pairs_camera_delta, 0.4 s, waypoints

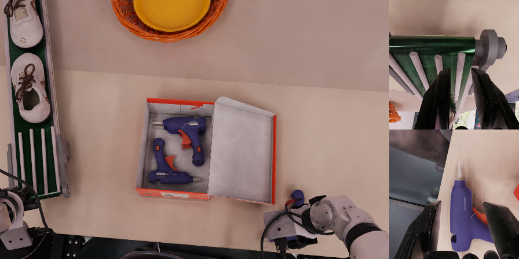R 189 216 920, -34 40 85, -14 -92 38, 42. L -361 133 915, -9 -13 99, -98 20 -6, 18. Camera 1002, 0 -32 -95

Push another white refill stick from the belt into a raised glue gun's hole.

R: position x=-44 y=-23 z=-47 rotation rx=-1.8 ry=-1.1 rz=+0.1 grip=+1 | L: position x=-2 y=+3 z=+13 rotation rx=+0.3 ry=-0.1 rz=+0.1 grip=-1
